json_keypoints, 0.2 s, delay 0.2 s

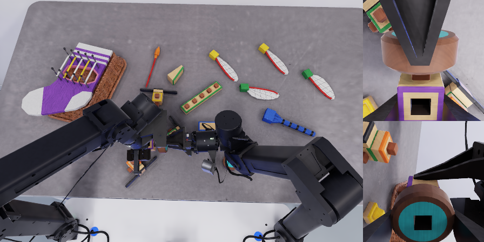R 225 35 117, -3 99 -16, -14 16 98, 51. L 220 90 109, 12 -17 -98, -99 -5 -11, 31. Camera -12 -14 824, 39 1 -92, 3 -100 0
{"right": {"points": [227.8, -83.2, 136.8, 229.8, 29.5, 82.4, 219.8, 40.8, 151.8]}, "left": {"points": [205.1, 110.3, 226.2, 194.2, 89.2, 105.8, 244.9, 91.7, 111.6]}}

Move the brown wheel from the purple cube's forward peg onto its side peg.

{"right": {"points": [227.8, -83.2, 137.0, 228.5, 30.8, 90.0, 220.5, 39.6, 145.1]}, "left": {"points": [205.7, 103.6, 227.2, 203.4, 83.4, 107.6, 239.0, 85.2, 112.0]}}
